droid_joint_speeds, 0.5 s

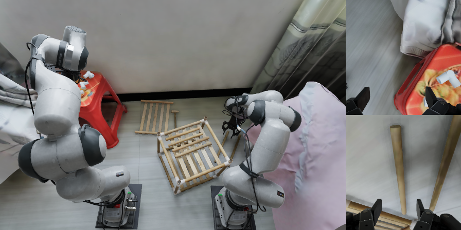R joints -21 47 8 -106 3 120 14, 461 -402 98, -48 26 -84, -51 -86 2, 60. L joints 19 -12 -5 -111 27 90 -108, 411 563 616, -25 43 -87, 87 50 0, 89. Camera -170 26 1345, 54 0 -84, 2 -100 2

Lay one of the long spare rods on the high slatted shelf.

[0.03, 0.13, -0.04, 0.15, 0.02, -0.07, -0.09, 0.33, 0.00, 0.00, 0.00, 0.00, 0.00, 0.00, 0.00, 0.00]
